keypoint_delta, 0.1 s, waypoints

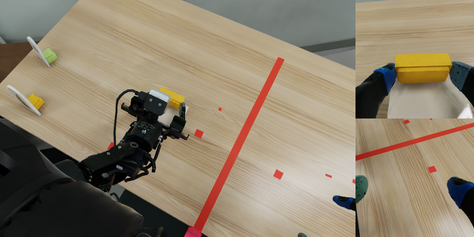R 263 546 48, -57 47 68, 77 1 64, 94. L -20 599 324, 39 32 86, 90 8 -43, 63. Camera 675, 0 91 41, 100 0 0

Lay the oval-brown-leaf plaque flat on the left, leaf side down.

R500500501497500496503500502 L501512510453480531523492489
